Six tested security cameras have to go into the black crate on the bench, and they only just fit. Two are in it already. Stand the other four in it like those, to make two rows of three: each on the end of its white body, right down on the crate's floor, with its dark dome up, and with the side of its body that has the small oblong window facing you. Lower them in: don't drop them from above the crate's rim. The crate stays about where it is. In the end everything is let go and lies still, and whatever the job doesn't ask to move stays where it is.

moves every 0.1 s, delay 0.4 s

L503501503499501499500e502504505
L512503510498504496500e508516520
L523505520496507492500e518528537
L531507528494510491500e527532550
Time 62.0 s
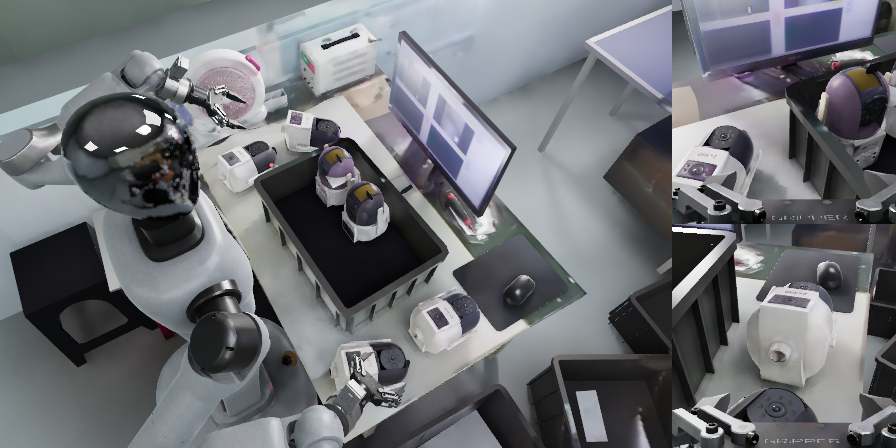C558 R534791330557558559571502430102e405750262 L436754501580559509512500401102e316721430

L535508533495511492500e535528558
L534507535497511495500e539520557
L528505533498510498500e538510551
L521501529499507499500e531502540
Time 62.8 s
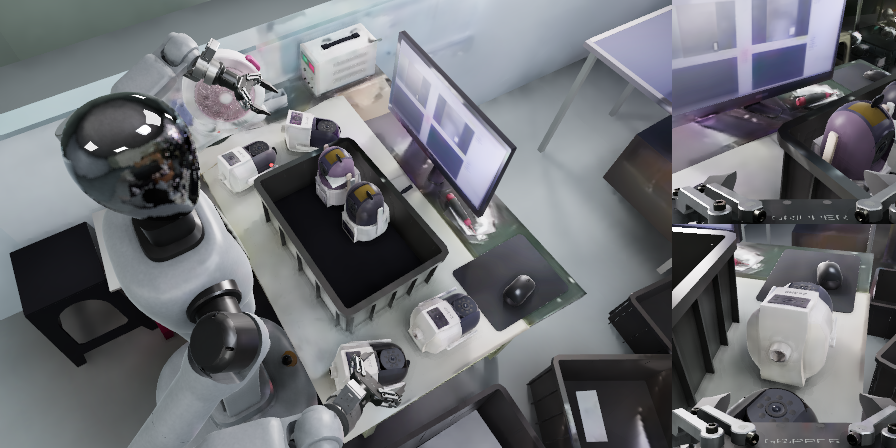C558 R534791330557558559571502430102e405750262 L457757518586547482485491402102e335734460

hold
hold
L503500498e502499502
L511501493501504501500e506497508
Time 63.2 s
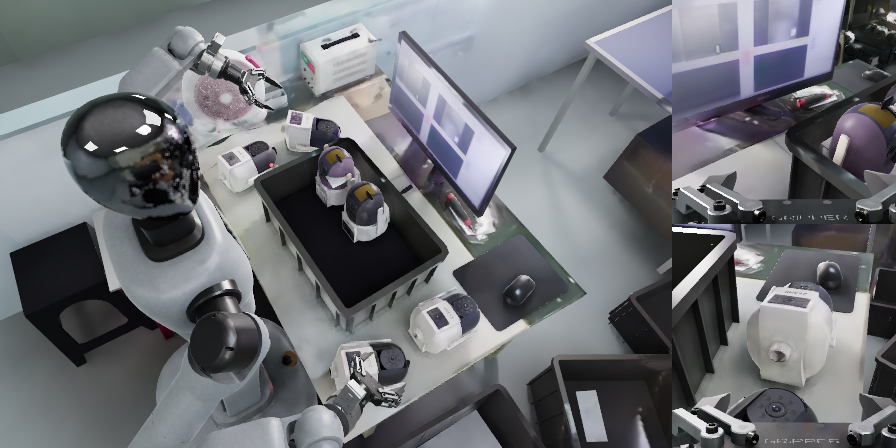C558 R534791330557558559571502430102e405750262 L458757520586548481483491402102e339734466

L522502485503509503500e512493517
L529503480505513504500e518488524
L532504476506515505500e521483527
L531506475508516508500e523476529
L526507475510517510500e525469530
L518507478512518511500e524463528
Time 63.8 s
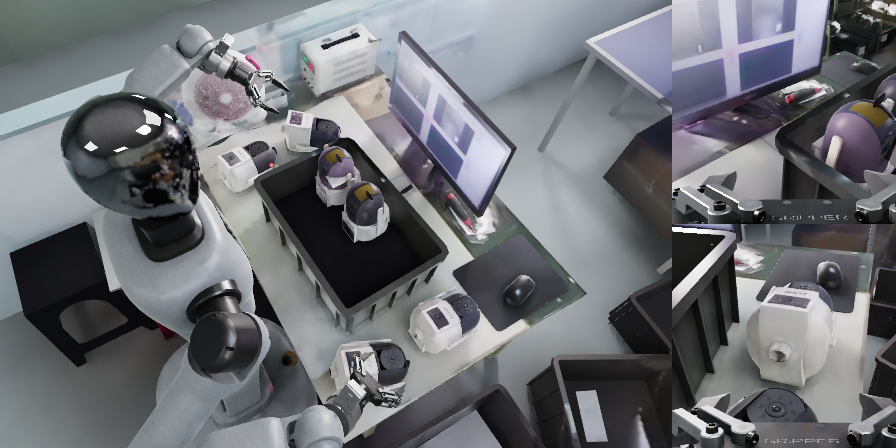C558 R534791330557558559571502430102e405750262 L466758515582551474472495404102e344730471

L509508485514517512500e523458524
L498507495515515513500e520452519
L487506505515513515500e516449513
L477504515515510516500e512448507
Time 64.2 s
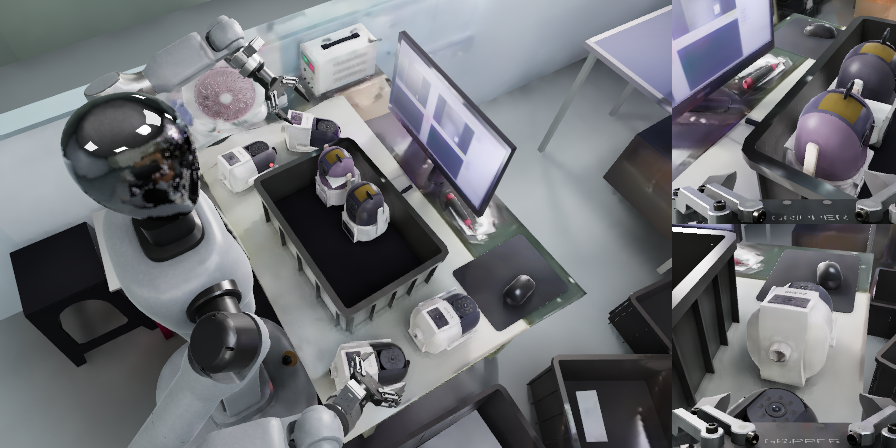C558 R534791330557558559571502430102e405750262 L477761505565566464450502413102e353718483

L471500522515507515500e507449501
L458497531516504516500e501446494
L456491533514502514500e497452490
L458492527510501512500e496463489
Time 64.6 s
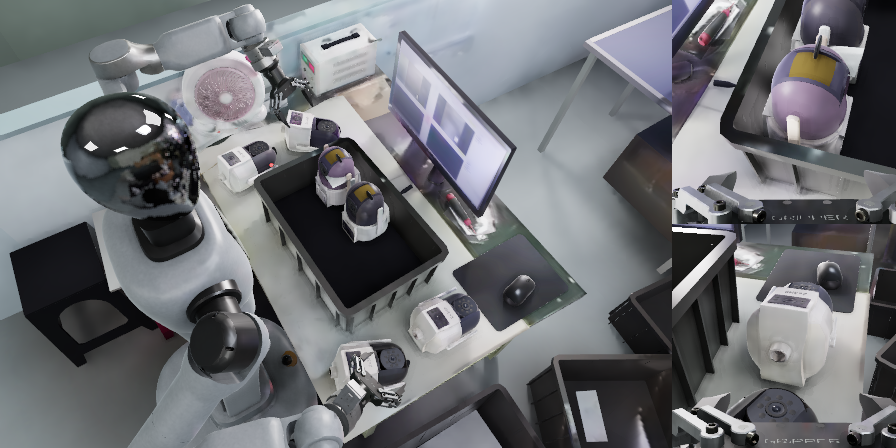C558 R534791330557558559571502430102e405750262 L474763506544584469433507426102e359698488

L464491523508499509500e495470489
L472492519507498506500e495478490
L483496511504499504500e497488494
L494499503e500496498
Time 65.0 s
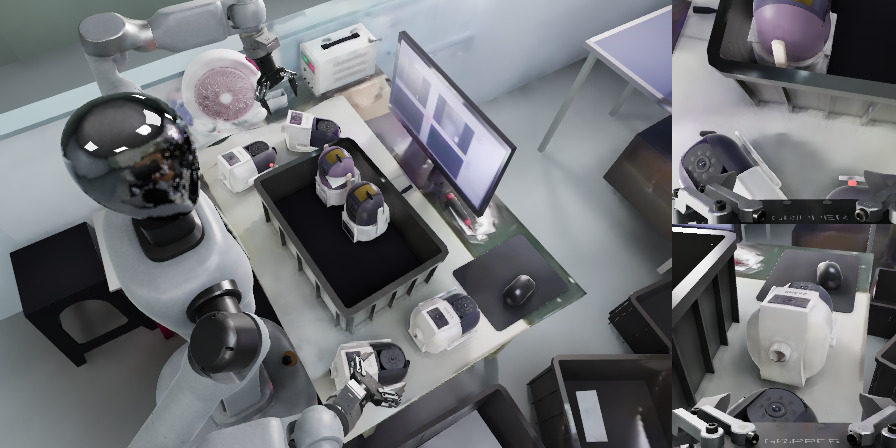C558 R534791330557558559571502430102e405750262 L456761518524596485429507430102e360680487

hold
hold
hold
hold
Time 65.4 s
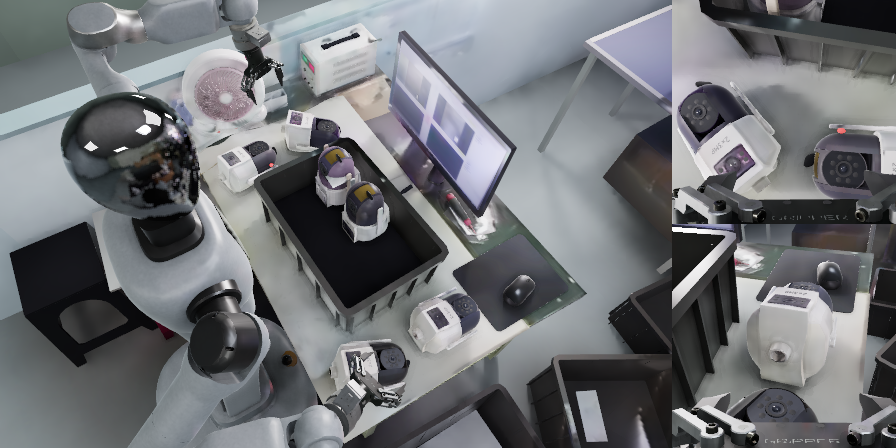C558 R534791330557558559571502430102e405750262 L448759524518598492429507430102e359673484

L497501500e499500500
L491505500499500501500e497500498
L483511499498500502500e494501497
L475517498497500503500e491503496
L469521497497500503500e488504495
L465525493496500504500e486506494
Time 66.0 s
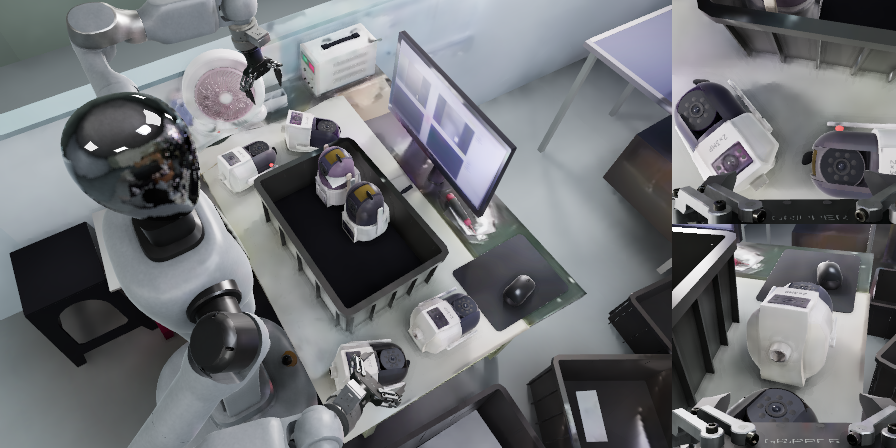C558 R534791330557558559571502430102e405750262 L447760524517598492429506430102e358673483

L463528490494500504500e486508494
L464530486493500503500e486509494
L464531484493500503500e486509494
L467530481493500503500e487510494
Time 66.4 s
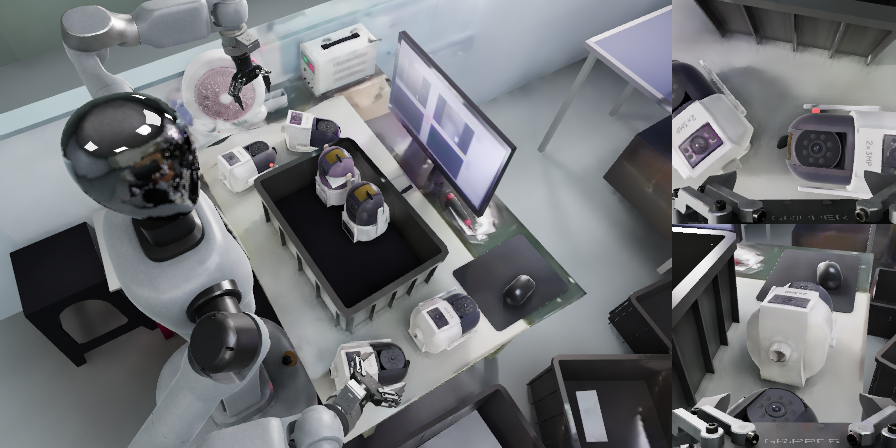C558 R534791330557558559571502430102e405750262 L434768523512598488429500429102e354675481

L471529479493501502500e488511495
L476526479493501501500e490510496
L481521481494501501500e493509497
L487515485495501501500e495507498
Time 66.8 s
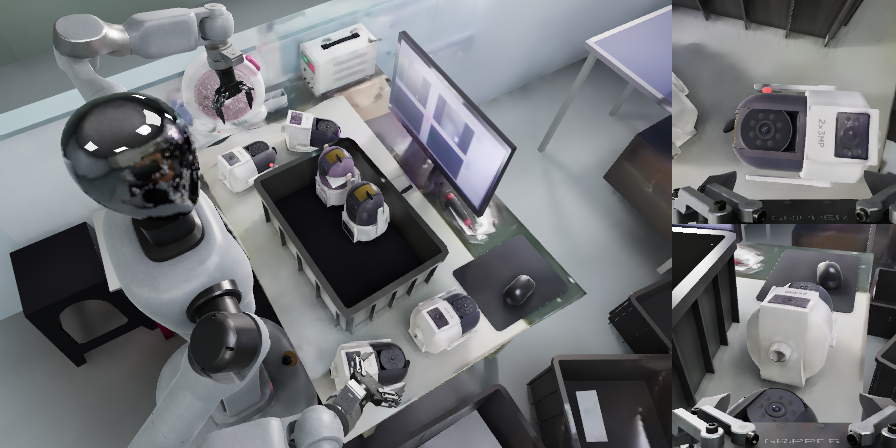C558 R534791330557558559571502430102e405750262 L418780517508597478430490430102e348678478

L494510490497501500500e497505499
L499504495e499502500
L501501498
hold
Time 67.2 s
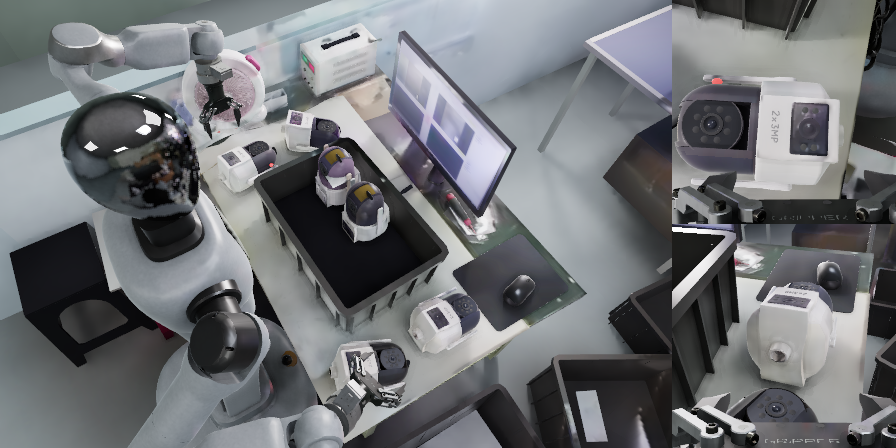C558 R534791330557558559571502430102e405750262 L410788510505595470429482432102e345681477

hold
hold
L502506499499501500500
L503512499499502501500
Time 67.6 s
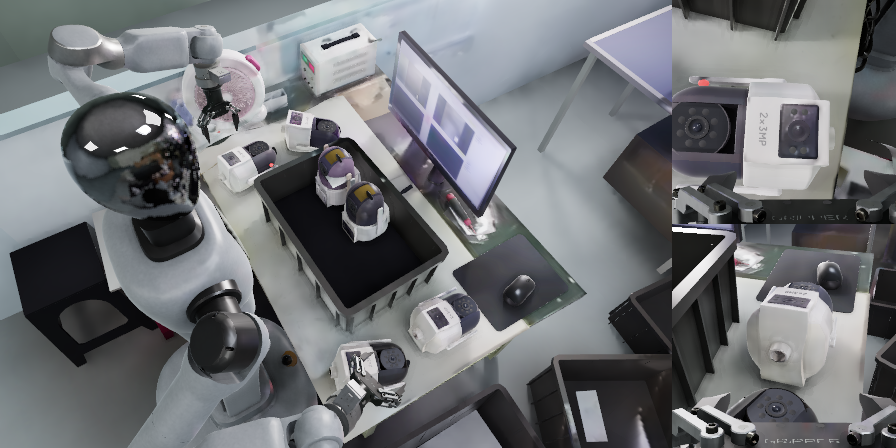C558 R534791330557558559571502430102e405750262 L409790509505595469428482433102e345682477

L503515499499502502500
L502513499
L502511500499501502500e509501507
L500508500e508498506
L502507500
L501507500
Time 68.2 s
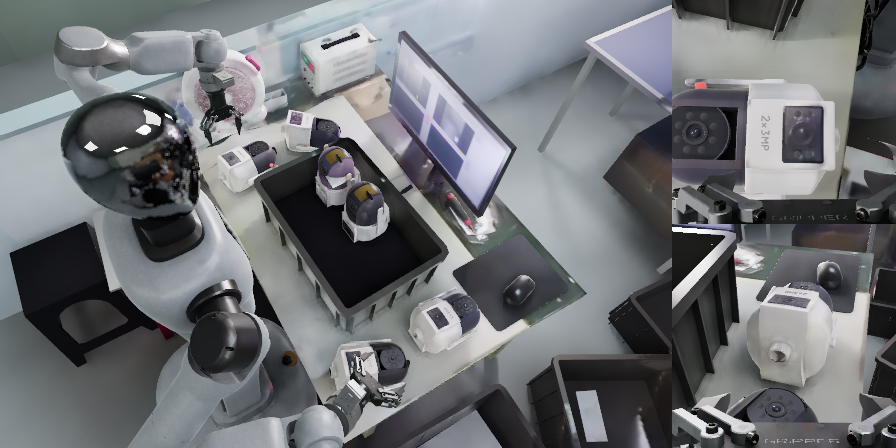C558 R534791330557558559571502430102e405750262 L411794508504594467427480435102e347684479

L501508498500501500500
L500508498
L501508497
L501507498
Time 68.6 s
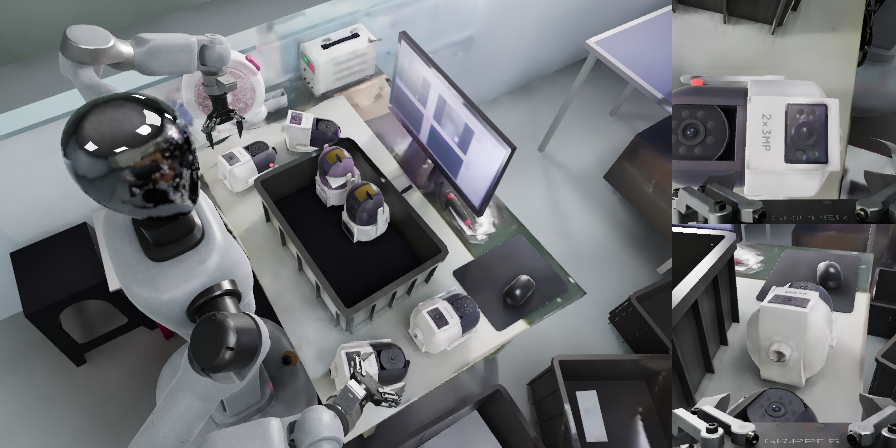C558 R534791330557558559571502430102e405750262 L411797508502594467427479435102e349685481

L500506498499501501500
L500506498e506497504
L500505499e506495503
L499503500
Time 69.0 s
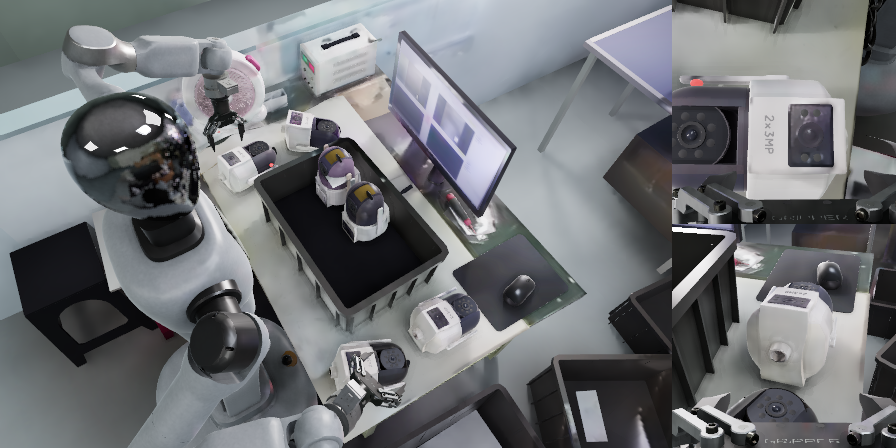C558 R534791330557558559571502430102e405750262 L411800508502594467426479436102e350685482

L500503500
L500504499
L500505498
L500506497
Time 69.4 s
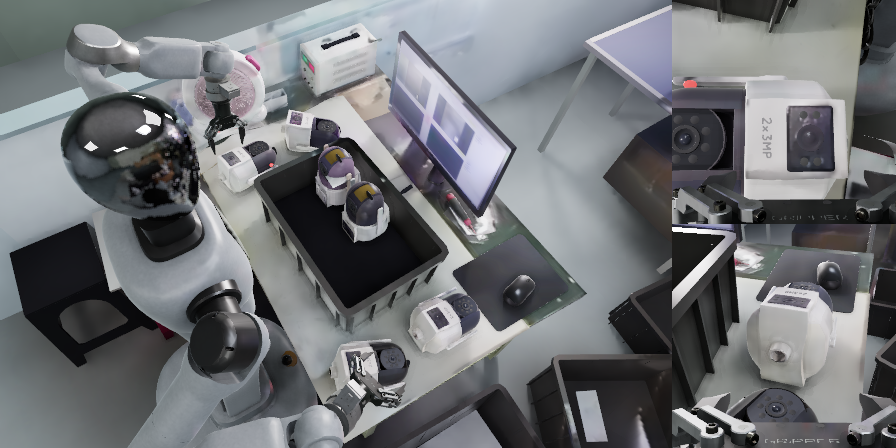C558 R534791330557558559571502430102e405750262 L411802507500594466426478437102e351685483

L500506497
L499506497
L499505497
L500504498
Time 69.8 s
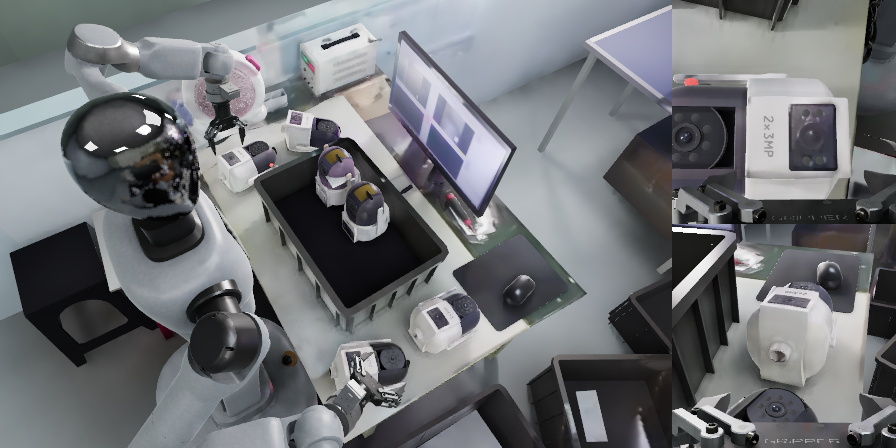C558 R534791330557558559571502430102e405750262 L411803507501594467426478437102e352685483

L500502499
Le503496501
Le503496501
hold
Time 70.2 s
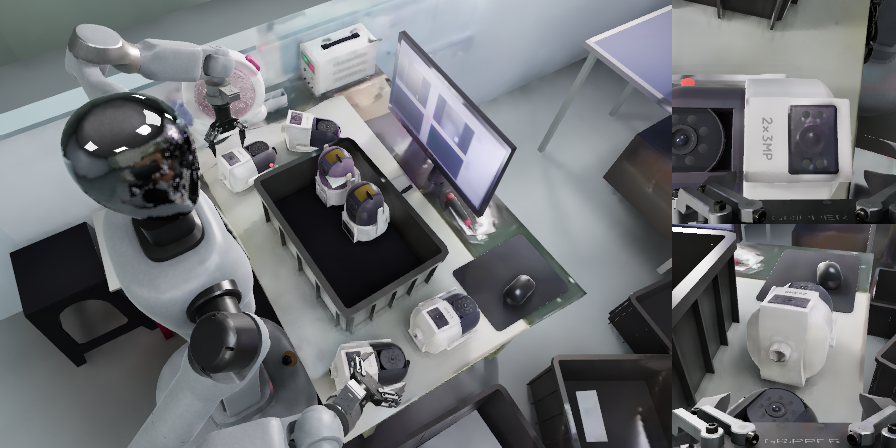C558 R534791330557558559571502430102e405750262 L411805506501594466426478437102e352685483

hold
hold
hold
hold
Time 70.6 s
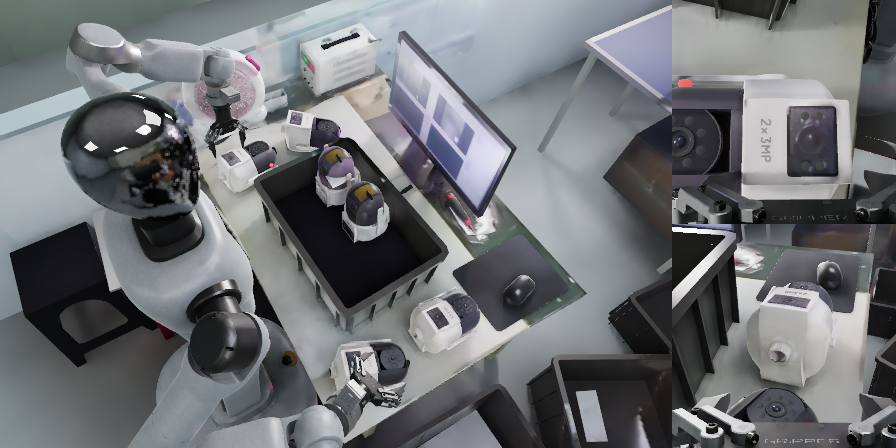C558 R534791330557558559571502430102e405750262 L411805506501594466426478437102e353685483

L500500500500500500460
L500500500500500500460
L500500499500500500460
L500501498500500500460
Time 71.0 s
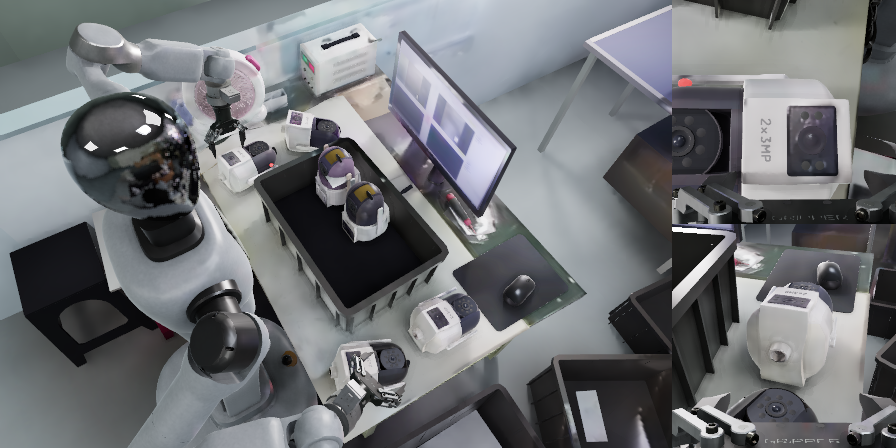C558 R534791330557558559571502430102e405750262 L411805506500594466426478437102e353685483

L500501498500500500460
L500501498499500500460
hold
hold
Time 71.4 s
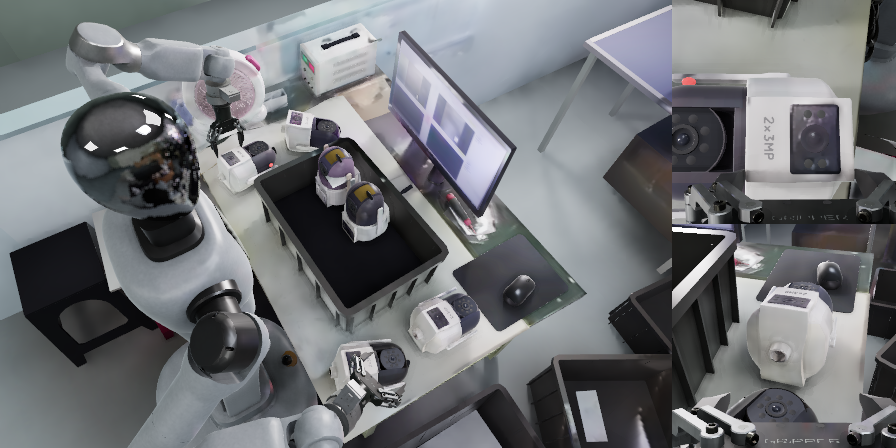C558 R534791330557558559571502430102e405750262 L411805506501594467426478436089e353684483

hold
hold
hold
hold
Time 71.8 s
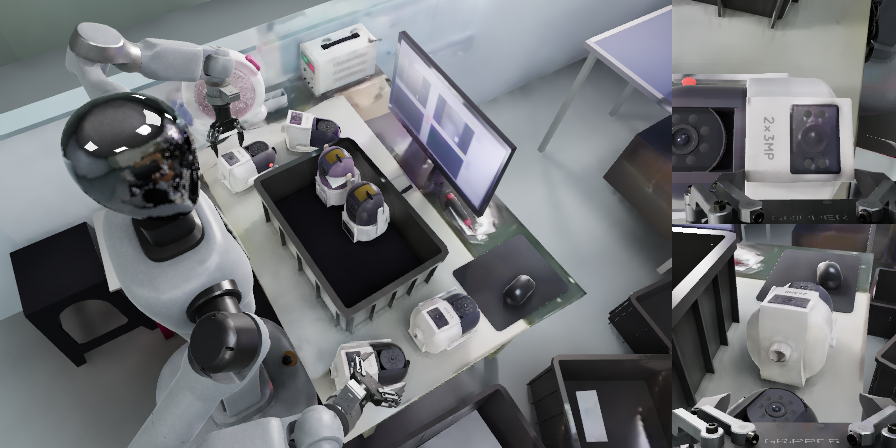C558 R534791330557558559571502430102e405750262 L411805506501594467426478436089e352681482

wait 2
L500494497504500496490
L499488496507501492490
L499487495510501488490
L500488495512501486490
L499491493512501486490
L501494493512501485490
L501496494512501485490
L501496495512501485490
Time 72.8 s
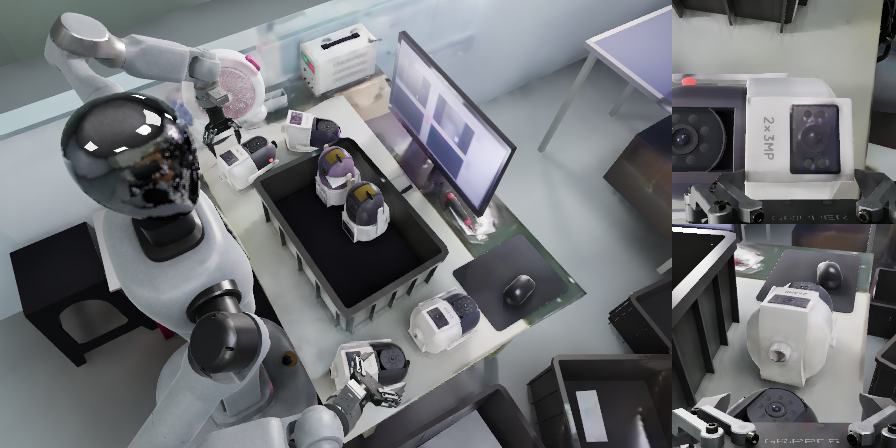C558 R534791330557558559571502430102e405750262 L410802505516597481424499435089e347670474

L503498496512501485490
L504499498512501485490
L505501499512501484490
L505502500512500484490
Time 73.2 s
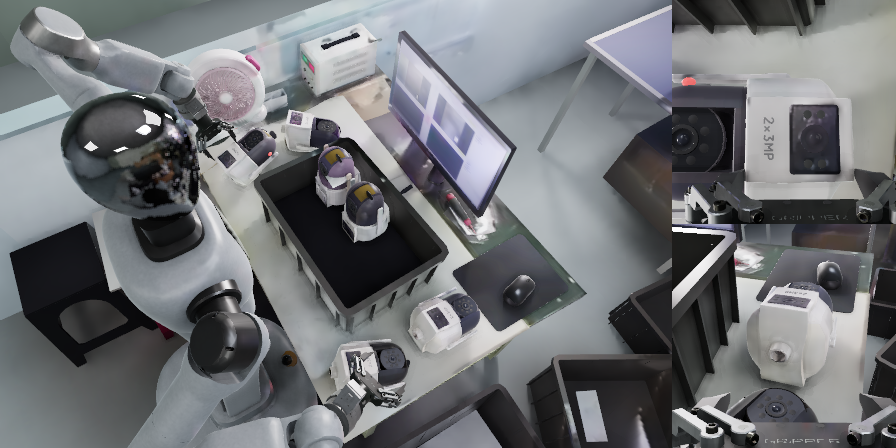C558 R534791330557558559571502430102e405750262 L410800504536593498426527439089e342661463

L505504501512500484490
L506505503512501484490
L507507505512502485490
L506508508512501485490
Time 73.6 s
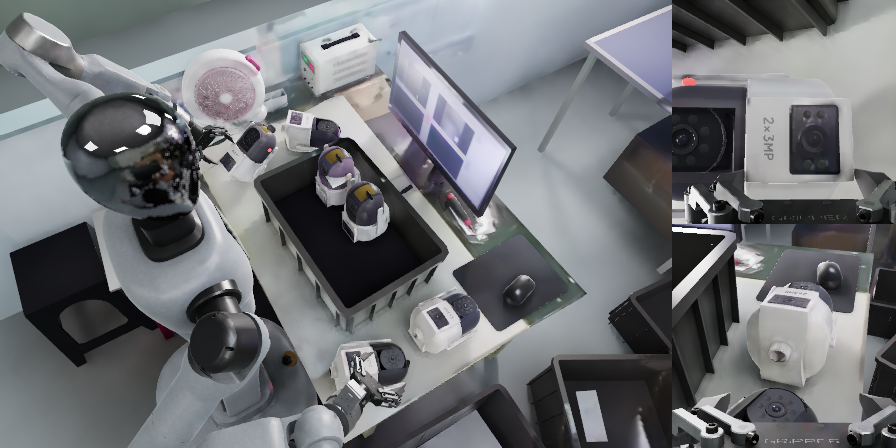C558 R534791330557558559571502430102e405750262 L411802503556582513434553448089e337661458

L507509508511501486490
L506508508509502488490
L506506508508502490490
L505505510507501492490
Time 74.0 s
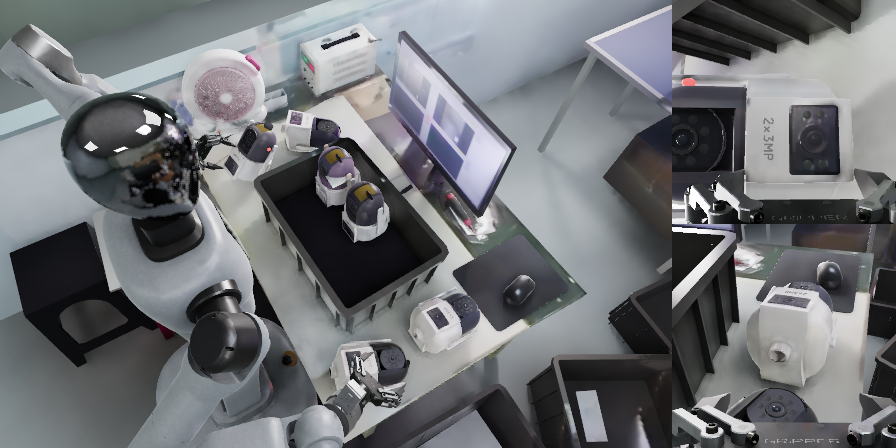C558 R534791330557558559571502430102e405750262 L414805503573564524447575461088e335670462

L506504508506502493490
L506503507505502494490
L505503507505501494490
L505502507504501494490
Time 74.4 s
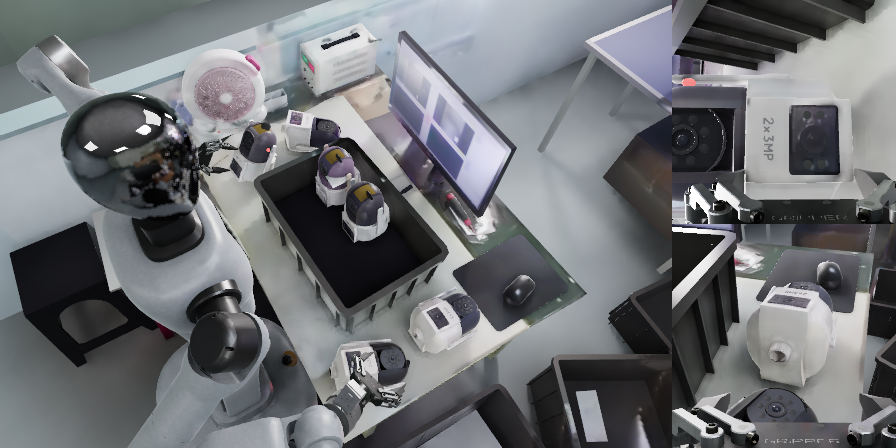C558 R534791330557558559571502430102e405750262 L416809504582550528458585470088e338681470

L505501507504502495490
L504499507504501496490
L504499506503501497490
L505499505502501498490
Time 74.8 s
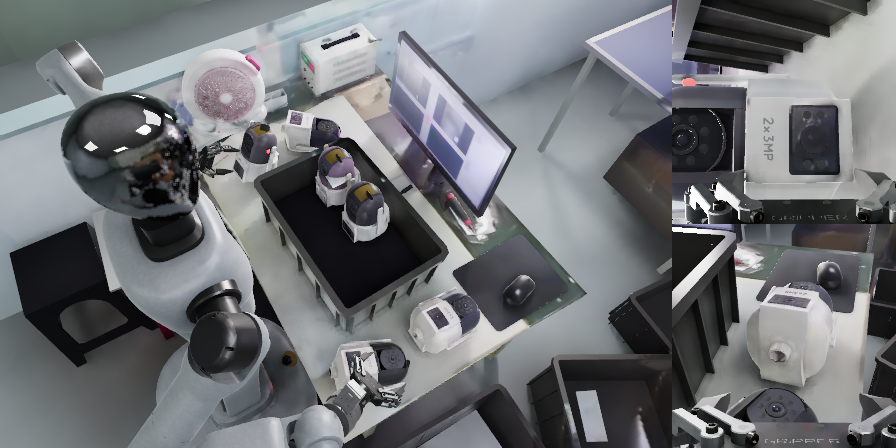C558 R534791330557558559571502430102e405750262 L418812505586543528464590475088e342688476

L505498506502501497490
L505498506502501497490
L505499506502501497490
L506499506502501497490
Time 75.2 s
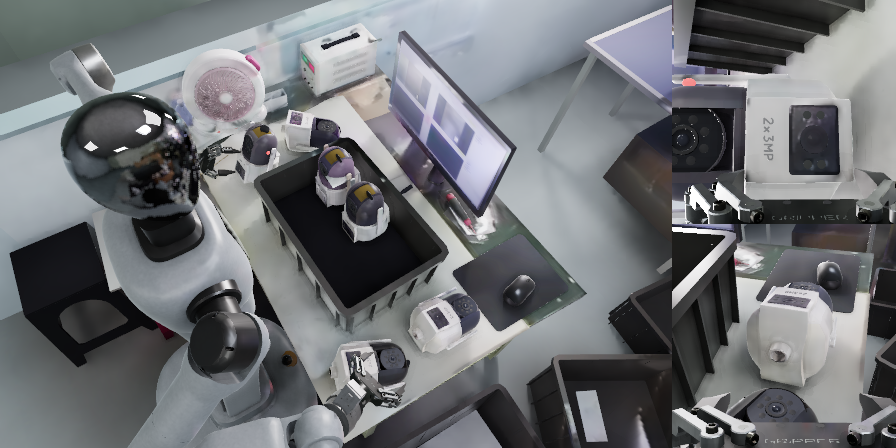C558 R534791330557558559571502430102e405750262 L419814506587540527465591478088e346692480

L506499506503501497490
L505498506503501497490
L505499505502501497490
L505499505502501497490
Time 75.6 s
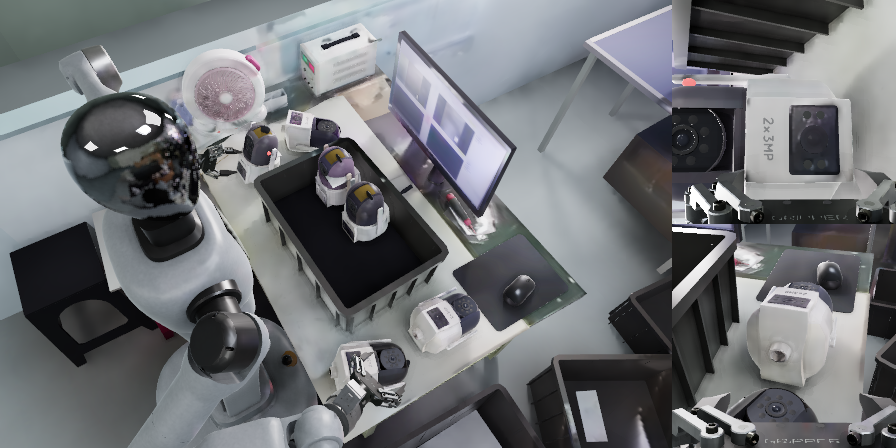C558 R534791330557558559571502430102e405750262 L420815507589538526467592480088e349695483

L505498505502501497490
L503497505
L502496504
L502495503e495498497
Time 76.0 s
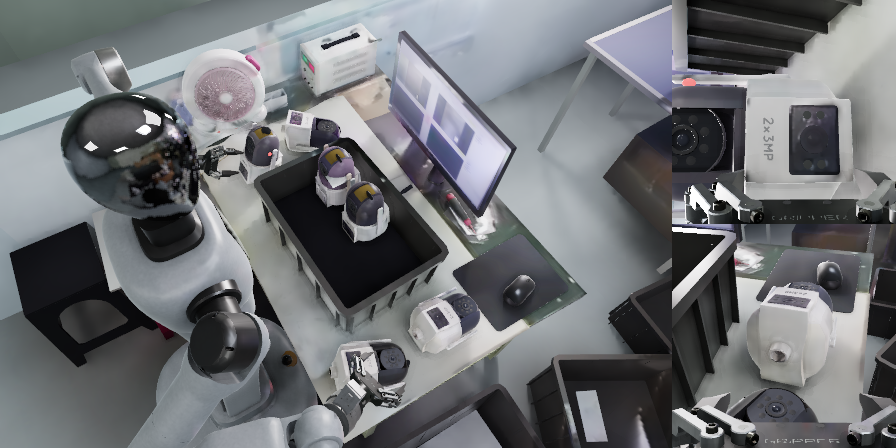C558 R534791330557558559571502430102e405750262 L421816507590535526469593481088e353698486

L502495503
L503495504
L502497502
L502498501
